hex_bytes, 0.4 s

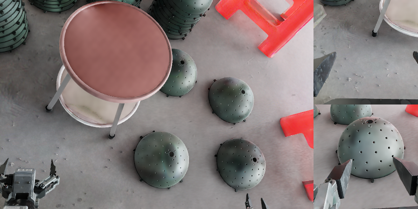R 688 901 53, 21 47 86, 97 0 -23, 59. L -58 813 133, -2 59 81, 100 -2 3, 101. Camera 1028, 31 88 36, 94 -33 0

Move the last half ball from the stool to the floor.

done
